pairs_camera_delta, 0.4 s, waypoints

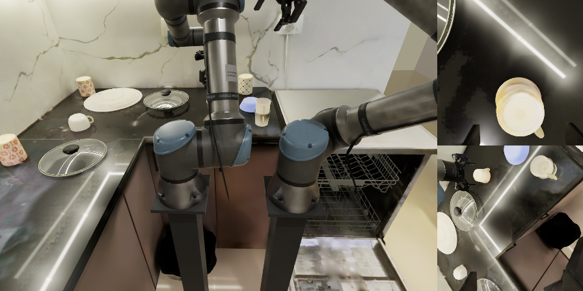R 137 -362 728, -38 50 78, 59 78 -22, 87. L -28 -300 1304, 3 82 57, 77 -38 51, 87. Camera 579, -3 -82 -57

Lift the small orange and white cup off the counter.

R: position x=+0 y=+0 z=+0 grip=+1 | L: position x=-2 y=+35 z=+30 rotation rx=+0.2 ry=-2.0 rz=-1.7 grip=+1
